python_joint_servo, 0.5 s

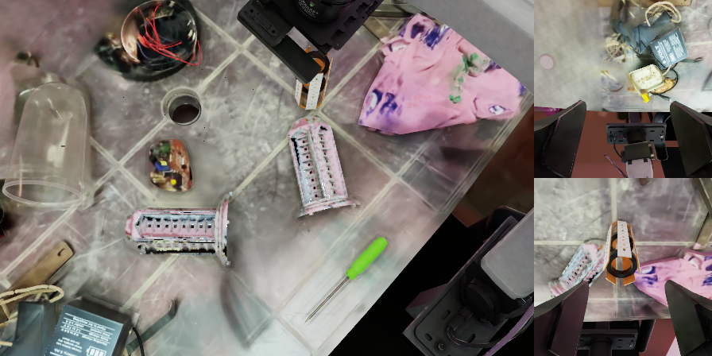R joints -6 98 86 -62 -1 -11, 340 -271 135, 27 -1 -96, 7 -100 3, 77. L joints 11 84 111 -88 6 10, 271 267 309, 49 -1 -87, -1 -100 1, 87. Camera 151 8 743, 19 -20 -96, -71 -71 0
right.servo_j([-0.107, 1.717, 1.492, -1.076, -0.019, -0.189])
right.gripper.move(0.077)
left.servo_j([0.187, 1.470, 1.935, -1.531, 0.106, 0.168])
left.gripper.move(0.087)

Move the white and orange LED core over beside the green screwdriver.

right.servo_j([-0.109, 1.682, 1.331, -0.907, -0.066, -0.205])
right.gripper.move(0.071)
